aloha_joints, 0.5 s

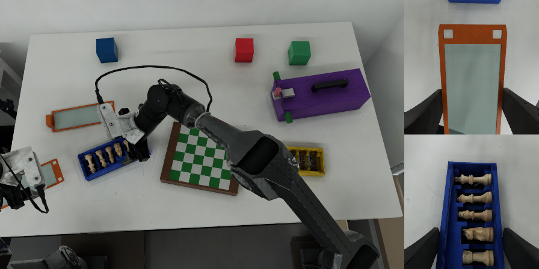R joints 46 147 -125 44 61 -86, 292 200 32, -23 60 -77, 92 39 2, 69. L joints 38 89 -44 -15 54 113, 205 408 63, 8 -15 -99, -92 -39 -2, 63. Camera 0 -1 853, 37 -1 -93, -3 -100 0
[0.655, 1.546, -0.768, -0.255, 0.940, 1.971, 0.72, 0.801, 2.559, -2.189, 0.765, 1.070, -1.502, 0.78]

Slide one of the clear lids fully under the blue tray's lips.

[0.498, 1.547, -0.728, -0.224, 0.868, 1.805, 0.26, 0.801, 2.560, -2.189, 0.766, 1.073, -1.500, 0.31]
